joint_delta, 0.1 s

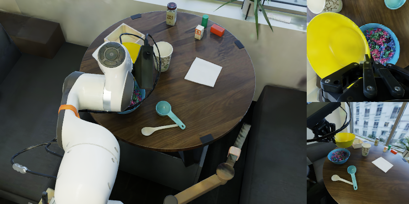R joints 31 -34 -19 -144 -10 139 -95, 479 95 192, 42 17 -89, -83 -32 -46, 3. Camera -111 -260 1074, 51 21 -83, 38 -92 0

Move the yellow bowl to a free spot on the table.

R501554588523499501623497
